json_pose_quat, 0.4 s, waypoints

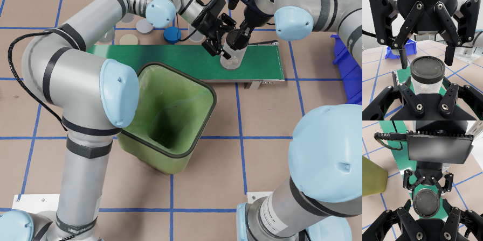R 579 -215 206, 11 22 -97, 90 -43 0, 87. L 576 -219 155, -45 -77 -45, -87 50 0, 87. Camera 0 -5 926, 38 -3 -93, -2 -100 3
{"right": {"position": [0.579, -0.215, 0.206], "rotation": [0.066, -0.838, -0.532, -0.106], "gripper": 0.087}, "left": {"position": [0.576, -0.219, 0.155], "rotation": [0.456, 0.426, -0.736, 0.261], "gripper": 0.087}}

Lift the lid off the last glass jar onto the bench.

{"right": {"rotation": [0.063, -0.839, -0.531, -0.104], "gripper": 0.048}, "left": {"position": [0.575, -0.219, 0.155], "rotation": [0.454, 0.427, -0.737, 0.261], "gripper": 0.047}}
